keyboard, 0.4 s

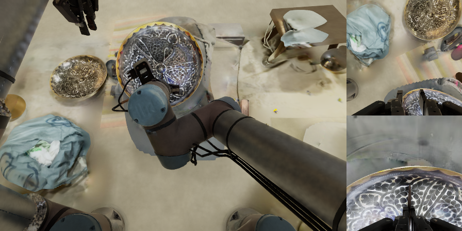R -44 523 386, 3 72 69, -100 1 2, 4. L -240 340 453, -1 98 -21, 36 20 91, 29. Camera 750, 0 89 46, 100 0 0

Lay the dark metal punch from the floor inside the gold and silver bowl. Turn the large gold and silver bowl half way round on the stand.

R> d1 r13 s12 z13 L> x1
